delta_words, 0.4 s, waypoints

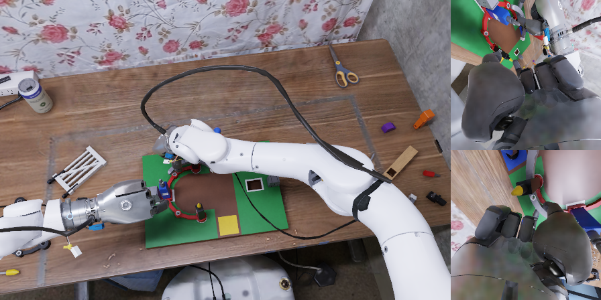R -142 965 437, 37 93 -4, 53 -24 -82, 11, tips -63 -155 222, -61 -174 224, -24 -140 128, -9 -151 127, 10 -155 115. L -173 838 273, 16 87 47, 84 -37 40, 31, tips -68 153 208, -66 192 209, -31 151 116, -11 156 108, 6 158 101. Camera 1037, 0 89 45, 100 0 0

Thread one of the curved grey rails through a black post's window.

R left 5 near 5 tipaway 1 ccw 4 tipleft 1 close 5 L right 0 tipaway 0 open 2t500501500i500500500r500500500l500500500
